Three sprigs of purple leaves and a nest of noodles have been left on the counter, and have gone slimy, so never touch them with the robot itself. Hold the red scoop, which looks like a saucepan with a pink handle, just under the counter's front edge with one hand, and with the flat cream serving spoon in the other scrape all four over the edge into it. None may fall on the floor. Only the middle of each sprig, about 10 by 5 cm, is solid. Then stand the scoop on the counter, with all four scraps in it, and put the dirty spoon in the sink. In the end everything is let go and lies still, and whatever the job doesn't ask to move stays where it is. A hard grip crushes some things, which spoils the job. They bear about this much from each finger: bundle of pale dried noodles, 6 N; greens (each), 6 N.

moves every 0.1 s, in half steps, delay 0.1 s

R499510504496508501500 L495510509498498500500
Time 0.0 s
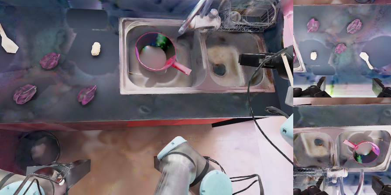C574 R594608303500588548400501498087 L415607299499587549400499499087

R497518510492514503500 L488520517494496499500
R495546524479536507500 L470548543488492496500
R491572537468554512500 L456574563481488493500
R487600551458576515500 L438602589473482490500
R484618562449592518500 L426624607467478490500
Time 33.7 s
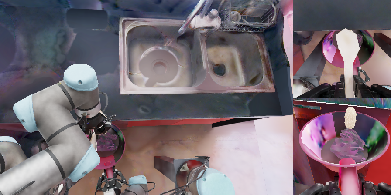C574 R490742219481558579596495527037 L479679250500591458600500500019

L497416506
L498418518
L498440516
L499462510
L499478506
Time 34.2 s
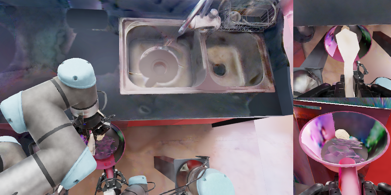C574 R490742219481558579596495527037 L479669251500591458600500500019

L500488502
L500494502
hold
hold
hold
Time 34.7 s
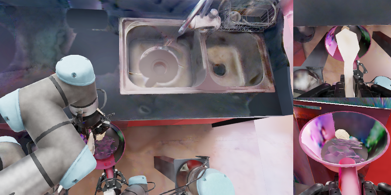C574 R490742219481558579596495527037 L479667252500591458600500500019

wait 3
L500498512
L499494526
R502500488 L501484567
R501500476 L505474603
R502488466 L522470644506500501490
R499474460498500500490 L538468674510500501490
R500436466496500499490 L564474690518498500490
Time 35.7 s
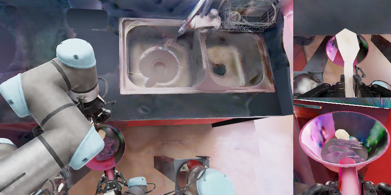C574 R490741216481558579596495526037 L481663268500592460600500500019

R499402474492500499490 L586480695524498501490
R501360480490500501490 L608490692528498500490
R502328484488500500490 L625496688532498500490
R504306486486500500490 L636502683534496500490
R504292486484500500490 L642504680536496501490
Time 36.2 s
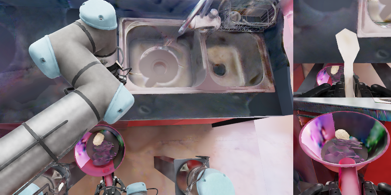C574 R490723213481562576596496527037 L495661294500596472600500501019

R506286489484500500490 L646504678538496501490
R507284489484500500490 L649504677538496501490
R504304499486500500490 L642504668536496501490
R501324508488500500490 L633504656534496500490
R491366539490500501490 L609504627526496501490
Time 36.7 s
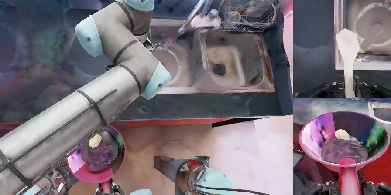C574 R490692211482568571596498527037 L516662320500600491600500503019

R481400566492500501490 L584504598520498501490
R465440610 L556504564512498502490
R453468645 L534504537508500501490
R443486674 L520504519
R439500692 L511504509
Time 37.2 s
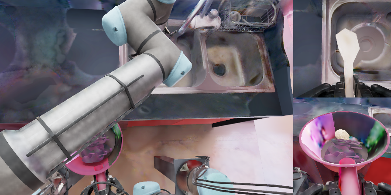C574 R485680225482570569596499527037 L526662332500600500600500504019

R435506703 L505504505
R435510709 L504504502
R432510711
R432510713
R435514703
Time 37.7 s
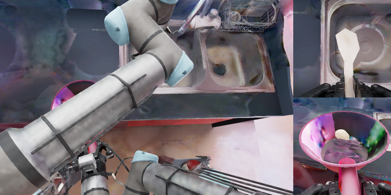C574 R475682256482570569596499527037 L527662333500600500600500504019

R441520692
R452536655
R464550618
R476552576
R486550545
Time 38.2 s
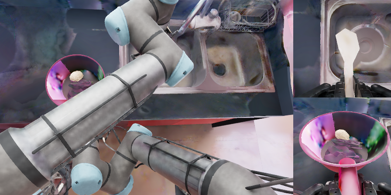C574 R467686280482570569596499527037 L527662333500600500600500504019

R493540523
R496532512
R497526506
R498520504
R498514502
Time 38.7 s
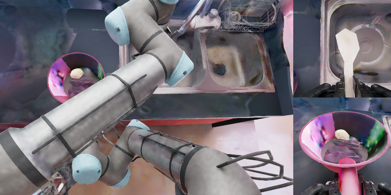C574 R467692283482570569596499527037 L527662333500600500600500504019

R500508502
R500504500
hold
hold
hold
